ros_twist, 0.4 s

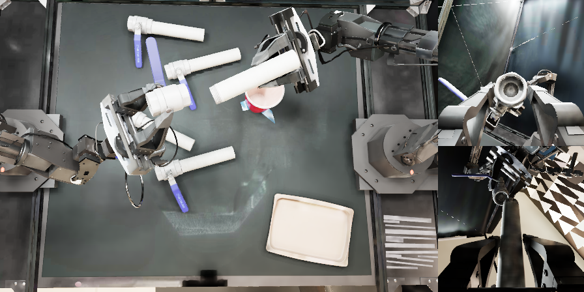R 88 -82 334, -56 76 33, -81 -42 -42, 32. L 33 79 350, 46 -76 46, -89 -40 23, 43. Camera -116 6 863, 15 -3 -99, 0 -100 4

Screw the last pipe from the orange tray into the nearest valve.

right_twist: {linear: {x: -0.001, y: 0.027, z: 0.003}, angular: {x: 0.02, y: 0.01, z: 0.01}}
right_gripper: {position: 0.000}
left_twist: {linear: {x: 0.005, y: -0.010, z: 0.003}, angular: {x: -0.02, y: -0.03, z: 0.03}}
left_gripper: {position: 0.000}
